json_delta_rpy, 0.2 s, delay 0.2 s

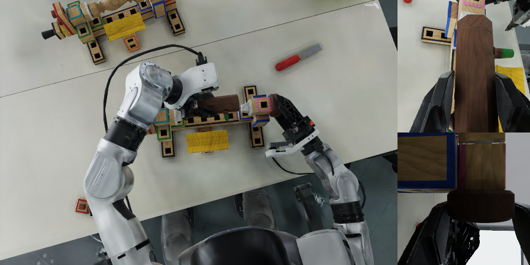R 294 -180 113, 92 39 0, 0 0 100, 51. L 310 -37 150, -24 -67 -70, -97 8 25, 34. Camera 146 32 834, 16 -4 -99, -22 -98 0

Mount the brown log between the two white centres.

{"right": {"grip": 0.11}, "left": {"position": {"x": -1.9, "y": -2.0, "z": -4.9}, "rotation": {"roll": 0.5, "pitch": 0.3, "yaw": -0.6}, "grip": 0.00}}
